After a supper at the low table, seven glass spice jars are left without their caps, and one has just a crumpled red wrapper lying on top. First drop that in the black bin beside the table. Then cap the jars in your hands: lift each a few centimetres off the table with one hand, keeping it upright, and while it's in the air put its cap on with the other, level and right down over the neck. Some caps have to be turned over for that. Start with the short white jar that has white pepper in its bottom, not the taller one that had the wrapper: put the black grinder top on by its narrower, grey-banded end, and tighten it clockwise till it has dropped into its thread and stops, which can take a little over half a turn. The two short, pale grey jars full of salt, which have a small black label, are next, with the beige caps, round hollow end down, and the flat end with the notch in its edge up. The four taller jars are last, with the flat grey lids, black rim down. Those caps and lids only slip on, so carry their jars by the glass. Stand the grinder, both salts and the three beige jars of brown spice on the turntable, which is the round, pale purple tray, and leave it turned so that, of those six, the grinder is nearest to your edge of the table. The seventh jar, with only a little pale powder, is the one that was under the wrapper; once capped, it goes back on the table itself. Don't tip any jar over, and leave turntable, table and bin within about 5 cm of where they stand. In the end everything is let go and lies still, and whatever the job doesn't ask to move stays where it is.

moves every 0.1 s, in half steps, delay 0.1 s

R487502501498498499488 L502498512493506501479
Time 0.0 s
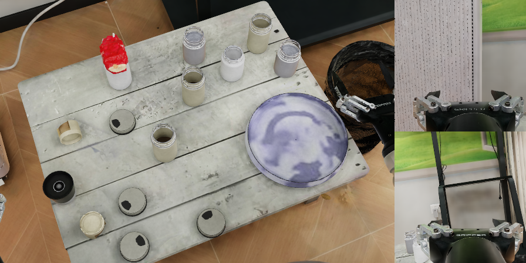C563 R578693389470497595595512530102e631697234 L396687323440506580580502560102e486698185

R475502503497498497488 L505496524486510503479
R455502505495496496491e533498537 L508486540477518504485
R442500505493494495500e539498548 L512484550471522503500
R431502504494492493500 L507476552471524508500
R433500505493492495500 L511478554471524508500e378456519
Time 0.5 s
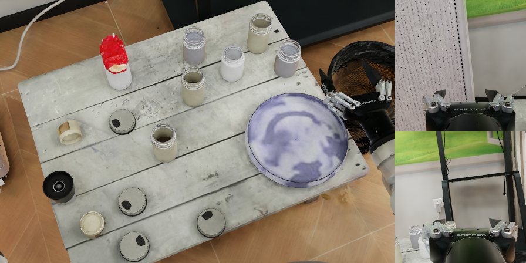C563 R568694391468503595594509532090e634698240 L398686333452522585588516545081e470693187

R437500507493494495500e503510546 L508484549467524506500e373442522
R439498506493494495500e506508550 L511486548467524506500
R434500503493492495500 L511488543470524505500
R437500507493494495500 L513490542470522505500e331326503
R437500507493494495500 L508496529466522510500e345302510
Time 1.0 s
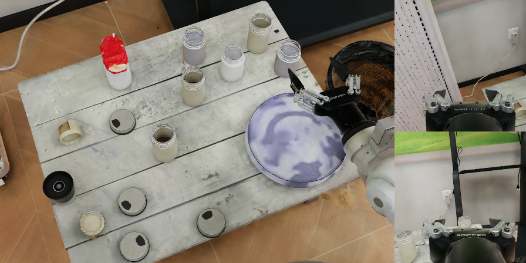C563 R554695392463511592593507536090e633700251 L402683345470545584594526520081e440673192

R437502507493494495500e490508552 L513502522464524509500
R439502507493494495500e493506555 L515504517467524508500
R437504507494492493500 L514502512467522508500
R437504507493494495500 L513502510467522508500e457346558
R439504506491494494500 L518502509462524508500e467336571
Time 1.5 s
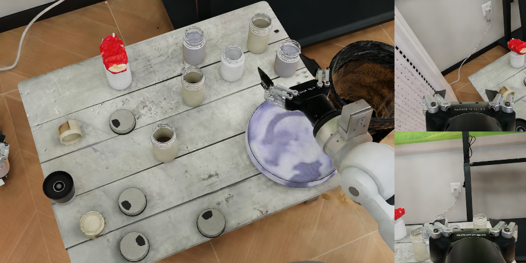C563 R539696394459519589591505540090e628703262 L409684350483564575594532493081e417636201

R438502505491494494500e486500561 L513500505456528508500e476316585
R439502507493494495500e492496568 L506498500451530510500e486298602
R437504507494492493500 L500498496445532514500e501288615
R439504507494494493500 L488494487441534517500e516288621
R439502507493494495500e475494561 L477492476440532521500e529300620
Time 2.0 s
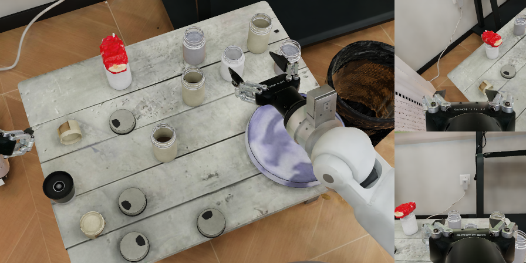C563 R524698396456527586589503545090e622703275 L422689355498579561590528466081e415614217

R437504507493494495500e481490568 L470492468443530522500e542324614
R441504508495494491500 L473498470453526520500e547366601
R438504505492494493500 L494512478464520514500
R437504507491494494500e470486559 L519534475467520508500
R437502507493494495500e476480566 L530534480470522505500
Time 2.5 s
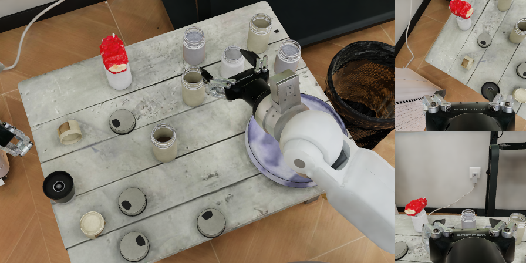C563 R511699397454535582588502548090e614702287 L423691348499596529577519439081e422588239

R442502509497494492500 L527534481472520504500e548460578
R441506508494494493500 L523532481474516505500e552460575
R437506507491494494500e474470569 L513522484478514506500
R441504508492494493500e478462575 L512520486483512504500
R442500511495494491500 L512518487486510503500
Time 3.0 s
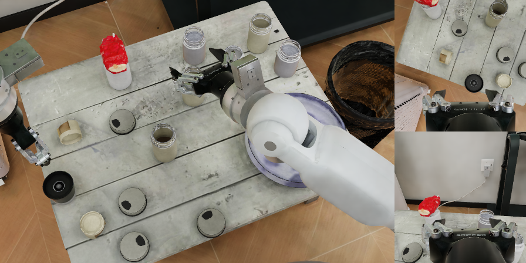C563 R496700398452543576585502552090e607697301 L430698343499600507565506424081e432580256

R442502509494494493500 L513516490488508502500e535482540
R441504508494494493500 L509512495491506501500e539480537
R441504508494496493500 L499508493491506505500
R441504508494496493500 L498504495
R441504506494494493500e463456550
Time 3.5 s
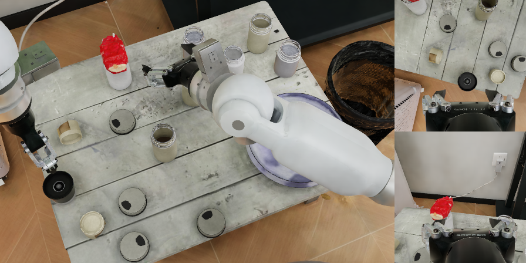C563 R480701400451550571583501556090e598688315 L433701341497600498560500420081e439577264

R467502506498496495500e485462543
R473500508500498496500 Le521486513
R472506506496498494500 Le524482514
R473504502e485468531 L494500500
R478500502498498499500e496462535
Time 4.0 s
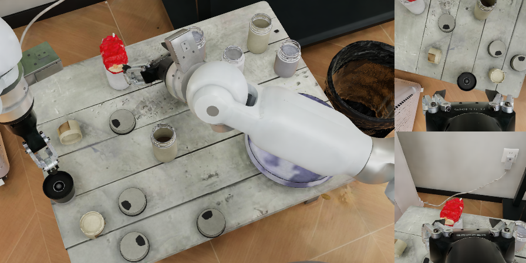C563 R471702401450555567581501559090e592681323 L433701341497600498560500420081e442575266

R485500509500498496500
R486502507 Le521486511
R484502502 Le523484513
R483504500499498497500e499462530 L494498500
R485504500e503454536
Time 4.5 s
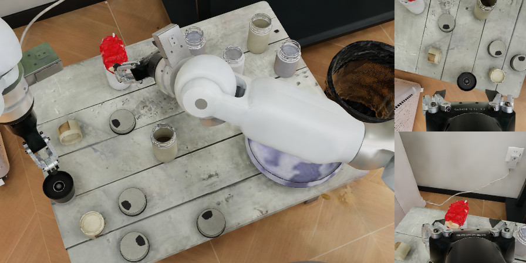C563 R467703401450557565580502560090e590675328 L433702341497600498560500420081e444574267

R494496510502498496500
R493502506 Le518488509
R495502502 Le518490509
R494504498e499482513
R496502498e502482512
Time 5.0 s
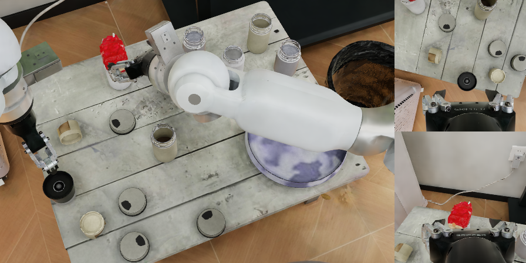C563 R465703402450557565580501561090e589670332 L433702341497600498560500420081e446573268

R504500506
R505502504
R504502502
hold
hold
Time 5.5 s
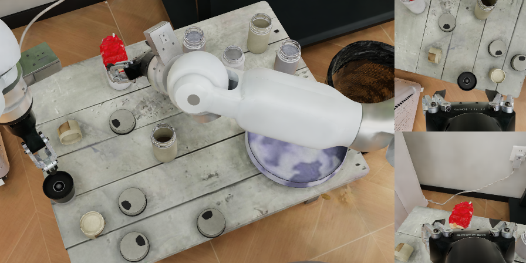C563 R465702402450557565579500561090e589668333 L433702341497600498560500420081e446573268

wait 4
R490508503500498500500
R481516505501496498500
R474526511e481468516
R470528516e475462520
R482518517
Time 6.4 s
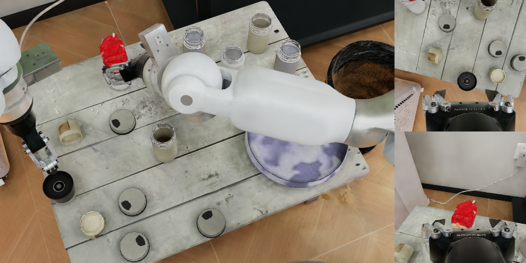C563 R461707404449558564579500562090e587665335 L433702341497600498560500420081e446573268

R486516514
R483516515
R487514512e487472512
R489512511e490468515
R492508514
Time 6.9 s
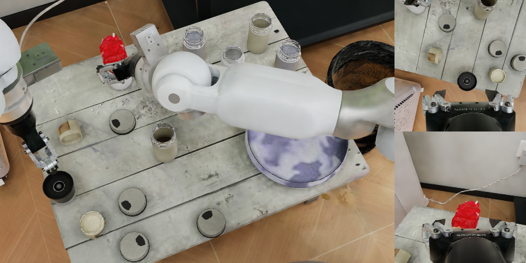C563 R458710407450558564579500562090e582660336 L433702341497600498560500420081e446573268

R493510512
R491508507
R491508507e489482506
R491506505e493480508
R493504508
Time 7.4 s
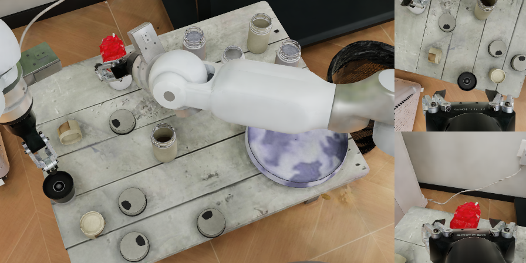C563 R457713410450558565579499562090e580657337 L433702341497600498560500420081e446573268

R491506505
R494504504
R496502500
R496500498
R494500498
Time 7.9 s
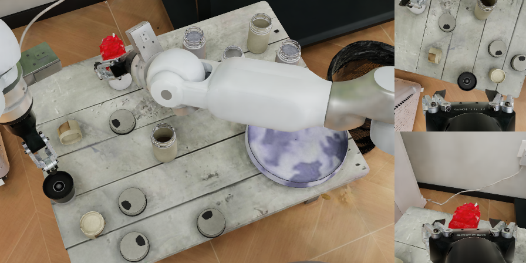C563 R456713411450558565579499562090e579656338 L433702341497600498560500420081e446573268

R496500498
hold
hold
hold
R500498500500498500460 L501510498501504498500
R500498500498498499460 L500522496501510498500
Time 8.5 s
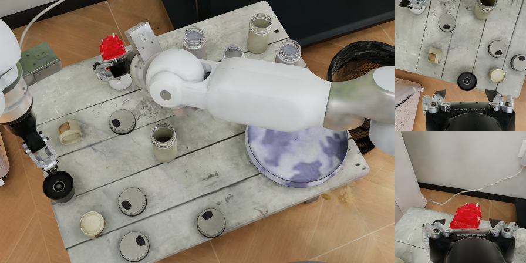C563 R456713411450558564578499562085e579656338 L433702341497600498559500420081e446573268

R502498501500500500460 L498538488498516499500
R500500500500500500460 L499548487498518499500
R500500500500500500460 L501546487498518499500
R501500498500500500460e500484506 L501540487498516499500
R501486498500500500460e503478510 L500534489500512500500
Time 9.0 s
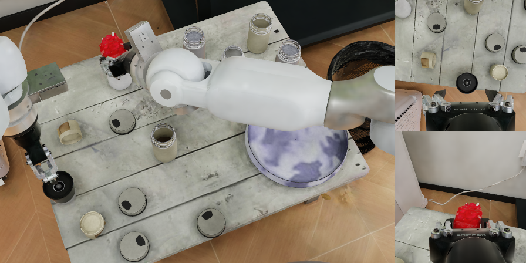C563 R455713411449558564578500562052e579655338 L433710340497600499547500412081e445576270

R502470501 L500530489500510500500
R510446502 L500524489498508499500
R521432502 L499520493498506499500
R516444504 L498512495
R528456501 L497508497500504500500
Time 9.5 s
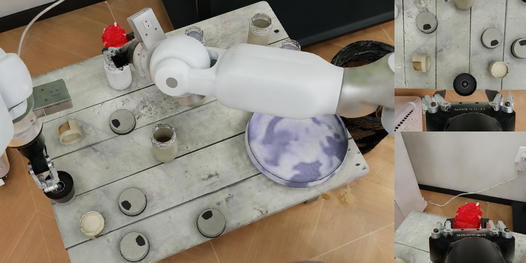C563 R459702411450558564578499562051e584650341 L433716338498600499540500408081e444579271

R548462498497502501490 L497508497
R563454504e563468519 L498510495
R539466501e543468515 L498510495500502500500
R539466501502502501490 L499506497
R549466496 L500504496
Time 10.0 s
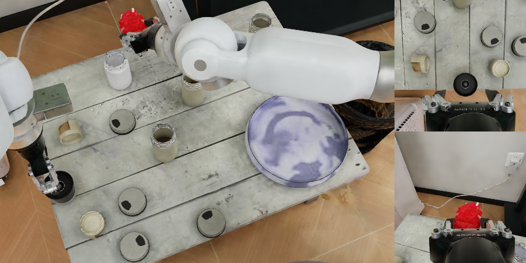C563 R470694411450558565579499561051e596645344 L433717338497600499537500407081e444580271

R560456501 L499502497
R540466503
R539468501e541468506
R551466497499502502490e552462506
R565456505
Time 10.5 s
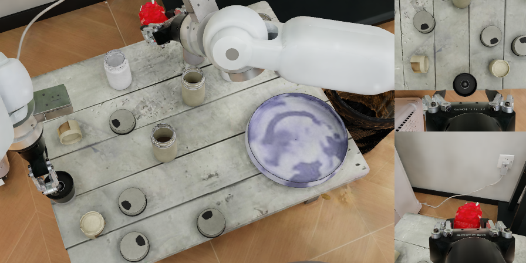C563 R483686412451558565580500560051e607640345 L433718338497600499537500407081e444580271

R560464501502504501490
R555472498
R551486497499504502490
R556498501499506502490e546482493
R555512498499506502490e544484492
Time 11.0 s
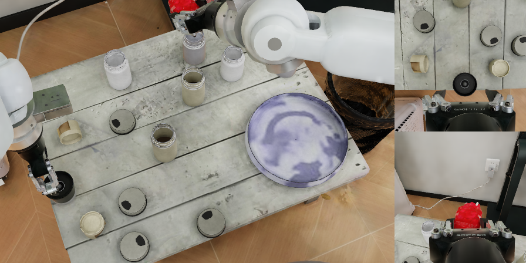C563 R496680412453557567582500558051e619636344 L433718338497600499537500407081e444580271

R555522498
R553526498500504500490
R555528498
R554530496
R555530497498502499490
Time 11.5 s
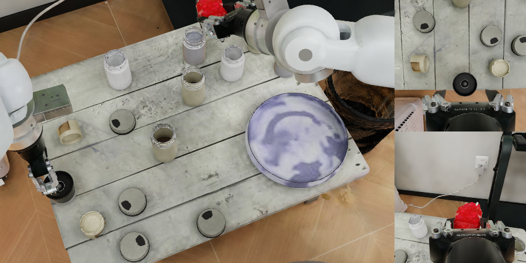C563 R509685413455556569583499555050e630635341 L433718338497600499537500407081e444580271

R555528497498504499490
R553528498
R559532498497504501490
R568536497
R571538496497504501490
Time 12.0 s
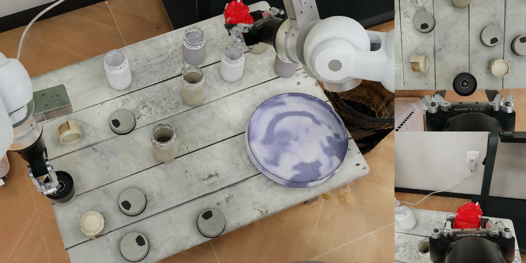C563 R523691413456556570585499553050e641635336 L433718338497600499537500407081e444580271

R546526497
R546526497
R554528496500502500490
R574538500500506500490
R545528495
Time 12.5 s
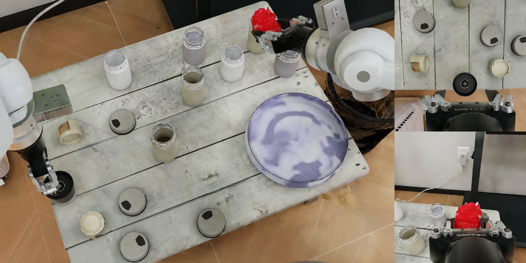C563 R539697414458556572586499551050e651635329 L433718338497600499537500407081e444580271

R540524497e526508478
R542522498497502501490e527508476
R555526498
R555524498499504502490
R555524498
